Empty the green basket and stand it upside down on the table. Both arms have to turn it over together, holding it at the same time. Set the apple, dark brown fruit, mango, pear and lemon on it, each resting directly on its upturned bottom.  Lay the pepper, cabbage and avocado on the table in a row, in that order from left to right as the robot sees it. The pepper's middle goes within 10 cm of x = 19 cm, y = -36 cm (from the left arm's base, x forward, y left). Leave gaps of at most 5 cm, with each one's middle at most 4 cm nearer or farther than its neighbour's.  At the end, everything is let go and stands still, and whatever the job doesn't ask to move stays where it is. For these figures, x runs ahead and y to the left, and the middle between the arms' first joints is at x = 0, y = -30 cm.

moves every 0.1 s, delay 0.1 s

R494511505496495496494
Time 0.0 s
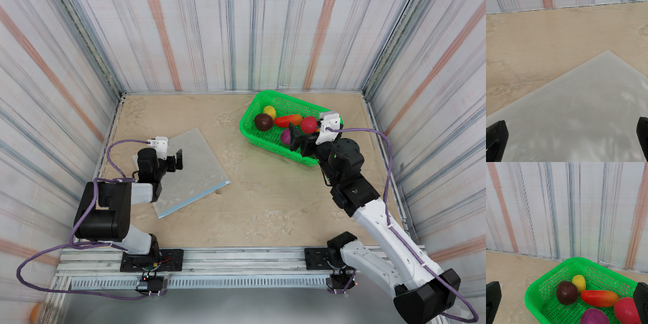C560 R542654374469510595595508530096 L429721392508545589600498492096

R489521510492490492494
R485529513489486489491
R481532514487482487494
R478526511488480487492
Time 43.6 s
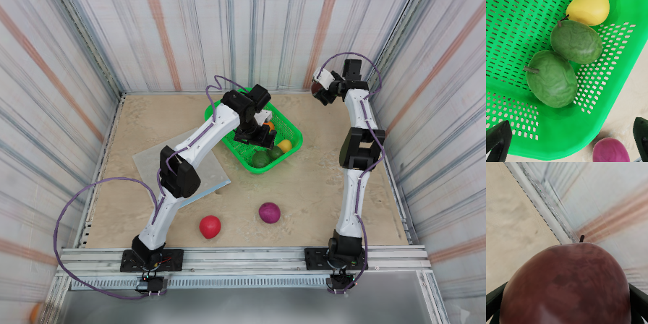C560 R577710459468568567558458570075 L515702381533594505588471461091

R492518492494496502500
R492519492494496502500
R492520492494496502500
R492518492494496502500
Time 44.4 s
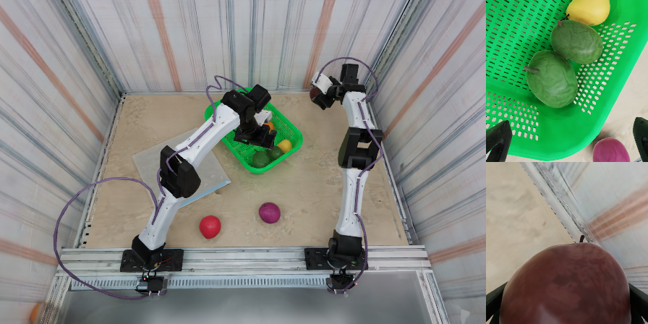C560 R577718459468570563558462572075 L515702381533594505588471461091

R492502493497496501500
R492502493497496501500
R492502493497496502500
R492502493497496502500
R493502493497496501500
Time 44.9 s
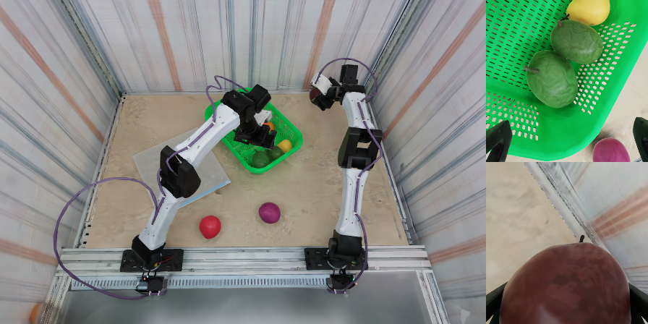C560 R577718458467571563558463572075 L515702381533594505588471461091

R494501495498497501500
R496501497
R497502498
R499502499
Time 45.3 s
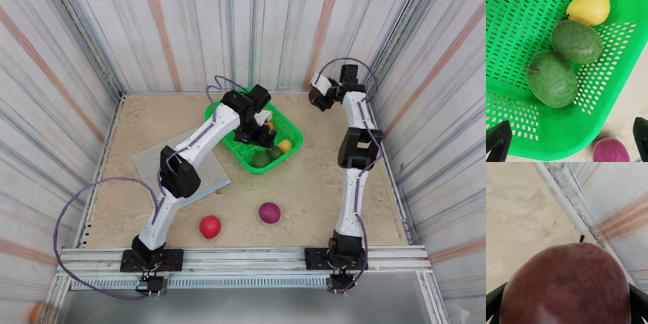C560 R576718457465572560557465575075 L515702381533594505588471461091

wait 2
R500509500499500500500 L500515501499502502500
R500516500 L500530503498505504500
R500520500498500500500 L500538504497506506500
R500525500 L502545507498507506500
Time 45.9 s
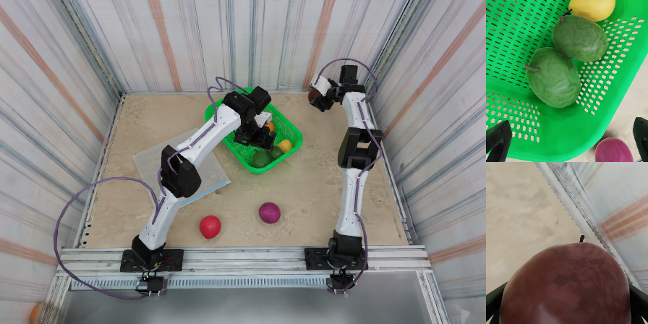C560 R575720456465572559556466575075 L515708381529596501588473460090

R500528501498500500500 L503544509500507505500
R501525502 L503534510502506503500
R501518503 L505534512503505502500
R501512503 L507538513503503501500
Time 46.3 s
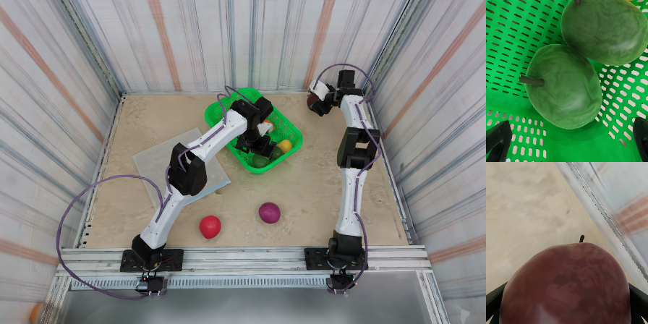C560 R575728456464574556556469576075 L515721381525597495587476458090

R500506503 L506533512503503501500
R500507504 L505527510503502500500
R501508503 L505519510504502500500
R501508503 L503512508504502500500
